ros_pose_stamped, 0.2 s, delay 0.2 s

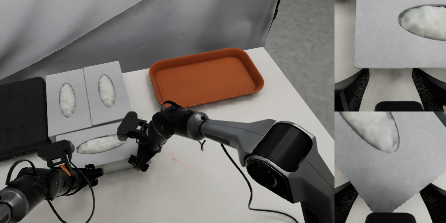R 403 -18 31, 23 31 -92, 77 -64 -2, 96. L 364 168 38, 40 -10 -91, -2 -99 10, 72. Camera 29 18 733, 56 -17 -81, -28 -96 0
right_pose: {position: {x: 0.4032, y: -0.0181, z: 0.0311}, orientation: {x: -0.888, y: -0.416, z: -0.175, w: 0.091}}
right_gripper: {position: 0.0960}
left_pose: {position: {x: 0.3638, y: 0.1677, z: 0.0376}, orientation: {x: 0.977, y: -0.001, z: 0.206, w: 0.051}}
left_gripper: {position: 0.0722}

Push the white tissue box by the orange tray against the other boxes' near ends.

right_pose: {position: {x: 0.4103, y: -0.0055, z: 0.0396}, orientation: {x: -0.884, y: -0.418, z: -0.189, w: 0.092}}
left_pose: {position: {x: 0.3694, y: 0.1736, z: 0.0381}, orientation: {x: 0.977, y: 0.008, z: 0.208, w: 0.051}}
left_gripper: {position: 0.0720}
